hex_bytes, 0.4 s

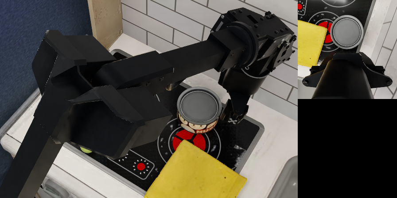R 123 575 357, -12 99 4, 30 0 96, 43. Camera 635, 0 84 53, 100 0 0

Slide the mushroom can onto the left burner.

7D881B7FA8018007D337B
